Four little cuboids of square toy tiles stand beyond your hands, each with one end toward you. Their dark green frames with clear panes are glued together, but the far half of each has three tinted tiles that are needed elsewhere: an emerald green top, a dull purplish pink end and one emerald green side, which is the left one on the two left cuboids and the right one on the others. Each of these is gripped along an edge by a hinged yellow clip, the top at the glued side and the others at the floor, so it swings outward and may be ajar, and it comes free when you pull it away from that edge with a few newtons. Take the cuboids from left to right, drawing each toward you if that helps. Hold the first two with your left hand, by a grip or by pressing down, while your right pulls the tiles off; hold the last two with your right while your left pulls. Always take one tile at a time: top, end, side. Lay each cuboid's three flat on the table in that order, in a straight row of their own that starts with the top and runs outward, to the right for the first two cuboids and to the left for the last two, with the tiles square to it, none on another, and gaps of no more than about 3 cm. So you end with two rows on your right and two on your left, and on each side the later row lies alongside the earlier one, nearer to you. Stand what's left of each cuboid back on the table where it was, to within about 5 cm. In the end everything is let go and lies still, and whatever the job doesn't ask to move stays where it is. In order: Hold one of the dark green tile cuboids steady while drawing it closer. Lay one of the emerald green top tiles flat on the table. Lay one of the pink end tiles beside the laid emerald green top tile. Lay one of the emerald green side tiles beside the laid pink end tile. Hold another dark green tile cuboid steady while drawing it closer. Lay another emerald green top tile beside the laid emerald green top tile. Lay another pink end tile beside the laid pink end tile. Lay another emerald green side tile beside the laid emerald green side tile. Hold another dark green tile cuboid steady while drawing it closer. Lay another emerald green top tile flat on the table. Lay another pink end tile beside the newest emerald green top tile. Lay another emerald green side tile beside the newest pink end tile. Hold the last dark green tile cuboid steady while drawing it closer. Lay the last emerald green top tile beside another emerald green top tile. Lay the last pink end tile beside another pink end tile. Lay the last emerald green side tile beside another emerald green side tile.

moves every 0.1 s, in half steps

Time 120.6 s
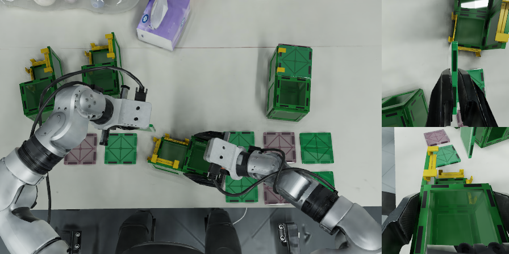C576 R499697281415547523526500597081e568657238 L471687294545589500486507401006e426650256

R515428571503562505490 L380496523538498496495
R515420575506564510490 L388502506536498495495
R518426578506562510490 L397506494534498495495
R529444584507564508490 L413510485530498494495
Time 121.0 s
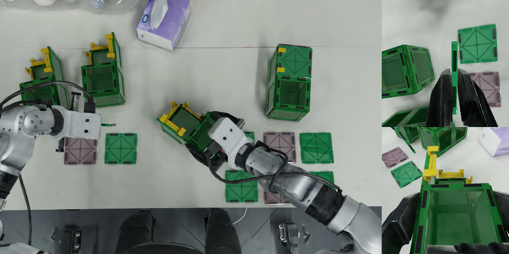C576 R505687295434548558565498576081e568653239 L446689295545587521491528405006e414647240

R535454592507566508490 L421512485528498494495
R531480593507566508490 L426516482526498493495
R534498597507568508490 L425518478526496495495
R533520595507570506490 L425522476526494495495
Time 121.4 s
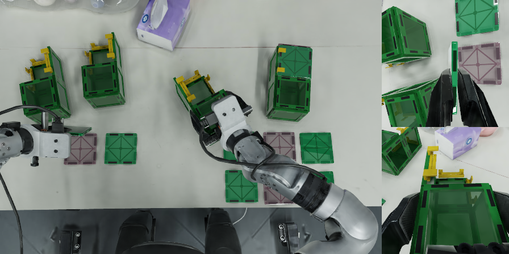C576 R510688309461547579589498545081e563658244 L432693290546582535494543410006e411644231

R537532592507572504490e441568538 L424524473526494495495
R533530573509562504490e443560527 L422528471524494495495
R538520561512554503490 L421530469523494499495
R533498546514538501490 L429530470518494500495
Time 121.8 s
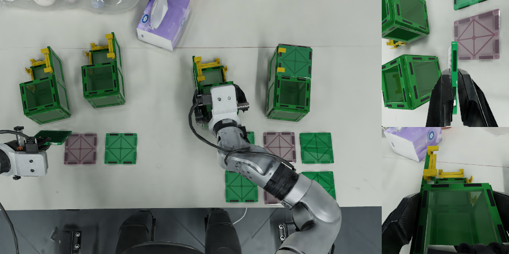C576 R514697319490546588599497513081e555668249 L420698286547573549499556417006e411645228

R518496530510524502490 L439528470512496501495
R511498517506512501490 L454520476508496502495
R502502511503504503490 L464516478503496505495
R501500506 L478516481
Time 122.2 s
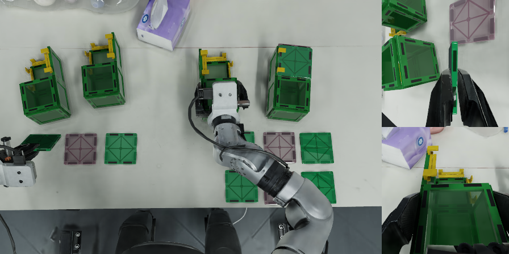C576 R516698321496544590600498506081e552670250 L414701284547569555500562421006e411650228

L486520487
R498498502502500500514 L488518487
R498498502502500500506 L488512487495498503495
L488508489
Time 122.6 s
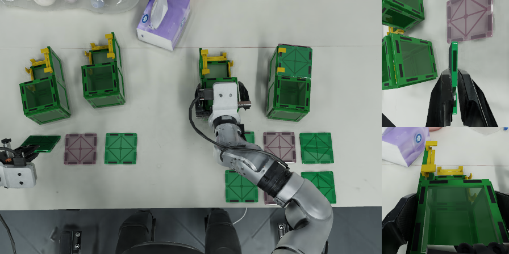C576 R517699321496545589600497505085e552670250 L414702284547569555500562422006e411651228

R495490503 L490508490
R495490503 L490506490
R495490503 L492508488496498501495
R498474502 L494508489496498501540
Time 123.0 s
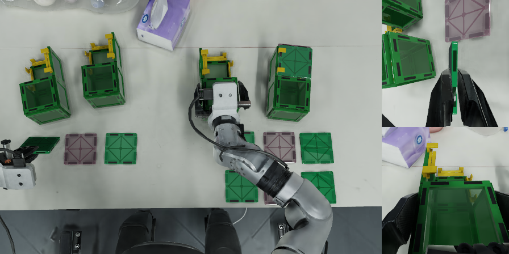C576 R516698321496543590600497505085e552670250 L413702283546570554500561421011e411651228

R498456502 L494508489498498500540
R498448500 L496508489498498500540
R500448498 L498506491500500500532
R500468498 L500508490498500502519
